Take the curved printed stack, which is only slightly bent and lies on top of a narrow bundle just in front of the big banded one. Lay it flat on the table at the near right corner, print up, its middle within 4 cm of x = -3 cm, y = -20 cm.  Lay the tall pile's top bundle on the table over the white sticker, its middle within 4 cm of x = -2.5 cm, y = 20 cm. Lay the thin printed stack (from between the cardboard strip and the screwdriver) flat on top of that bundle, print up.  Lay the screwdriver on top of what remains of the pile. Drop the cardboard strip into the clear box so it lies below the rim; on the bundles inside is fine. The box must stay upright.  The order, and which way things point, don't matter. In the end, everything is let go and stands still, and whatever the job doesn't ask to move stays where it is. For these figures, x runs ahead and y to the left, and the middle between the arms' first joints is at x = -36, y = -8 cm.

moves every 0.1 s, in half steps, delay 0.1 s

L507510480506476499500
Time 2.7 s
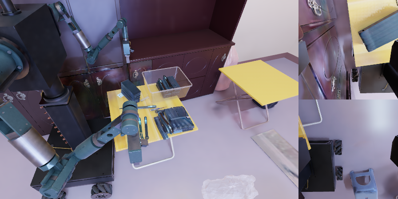C544 R484661330500600500516500401080e423644312 L456662534501600498514498401080e391646530

L516516459511454496500
L521524436515440494500
L525528429518428492500
L525530422518424492500
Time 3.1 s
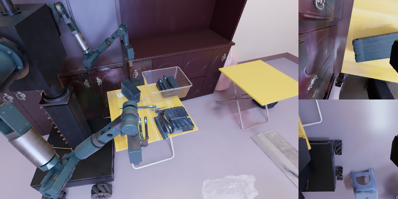C544 R484661330500600500516500401080e423644312 L459666527504599510551507414080e391648521

L524532420520420491500
L526532419521420493500e519486432
L525532417519422494500e529478445
L527528425521422493500
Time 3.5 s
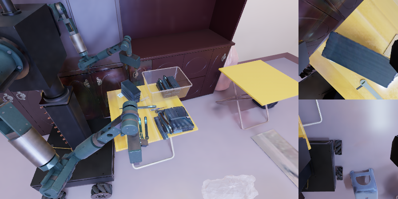C544 R484661330500600500516500401080e423644312 L465675509496595530594513470080e395645502

L525530422518420492500
L527528421518420492500
L527526425521420493500e584440508
L526528435521424493500
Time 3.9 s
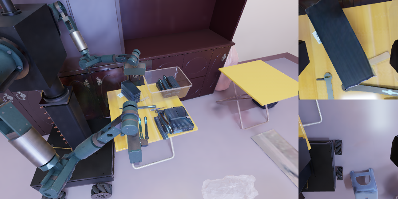C544 R484661330500600500516500401080e423644312 L470683492481591537594507533080e405636495

L525532445521428493500
L511536471511460496500
L499540503504492500500
L493526504
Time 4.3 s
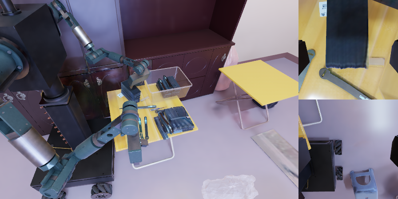C544 R484661330500600500516500401080e423644312 L472692486472588538579499561080e416627496

hold
L503496496
L503496498
L503494498
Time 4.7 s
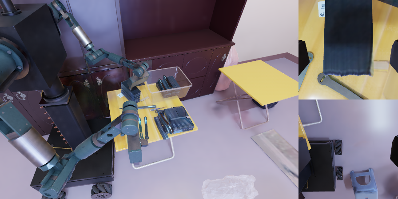C544 R484661330500600500516500401080e423644312 L471693487471588538579500561080e416628496

hold
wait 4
L493526504
L486552512
L483552514
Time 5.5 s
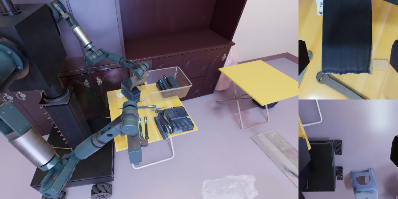C544 R484661330500600500516500401080e423644312 L471697487472588538579500561080e415629496

L486542512
L491530512
L492522511
L496510505
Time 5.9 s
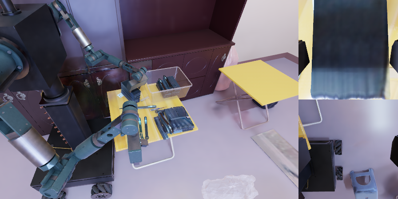C544 R484661330500600500516500401080e423644312 L469704489471588538579500561080e413631498

hold
hold
hold
L500500500500500500470
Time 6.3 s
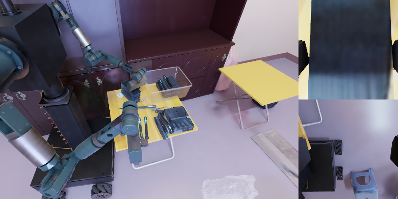C544 R484661330500600500516500401080e423644312 L468705490471588538579500561080e412632498

L500500500500500500470
L500500500500500500483
L500500500500500500483
L500500500500500500483
L500488500
L500474500
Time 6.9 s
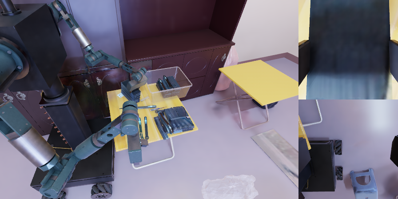C544 R484661330500600500516500401080e423644312 L468704490471588538579500561068e412632498

L501468502
L500466500
L502480499
L502496499
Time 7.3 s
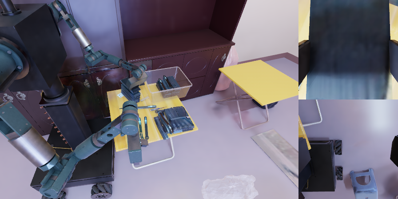C544 R484661330500600500516500401080e423644312 L468698490471588538579500561068e412632498

hold
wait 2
L468498492
L436496483
L404508475
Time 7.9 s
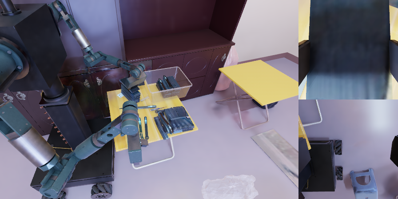C544 R484661330500600500516500401080e423644312 L464697489471588538579500561068e408636498

L388514471
L388540475498516501490
L395564483498532501490
L421588498501538502490e407544517
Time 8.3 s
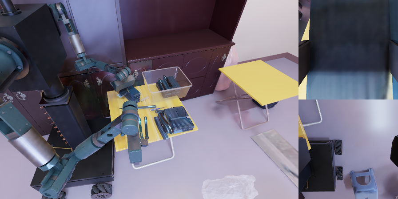C544 R484661330500600500516500401080e423644312 L440704483476588540586499552068e388649500

L450602505500538500490e428530519
L470584508501528502490
L482564508501520502490
L496544505500510500490
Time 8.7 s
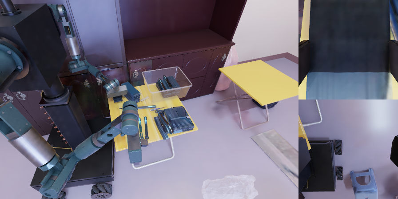C544 R484661330500600500516500401080e423644312 L434722484486589544595499531068e377654503

L502532503
L505522504
L504514503
L503510501
